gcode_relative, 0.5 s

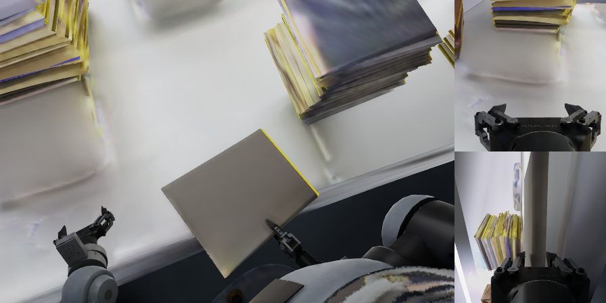R 214 -196 7, 100 3 -9, -9 0 -100, 37. L 530 192 140, 75 -13 -64, -18 -98 0, 102. Camera 115 49 1068, 31 -26 -91, -64 -77 0

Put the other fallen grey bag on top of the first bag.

T1 G91 G1 X-1.0 Y-0.6 Z0.1 A-0.2 B-0.1 C0.1 S0.0
